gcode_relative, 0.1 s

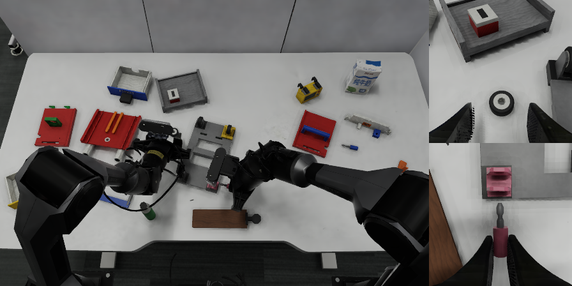R 244 -28 43, 7 25 -97, 96 -27 0, 11. L 386 143 36, 79 -15 -60, -19 -98 -1, 43. Camera -14 16 840, 43 1 -90, 2 -100 0

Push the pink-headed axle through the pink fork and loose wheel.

T1 G91 G1 X0.0 Y0.0 Z0.0 A0.0 B0.0 C0.0 S0.0
T2 G91 G1 X1.9 Y-0.3 Z-1.5 A0.0 B0.0 C0.0 S44.0
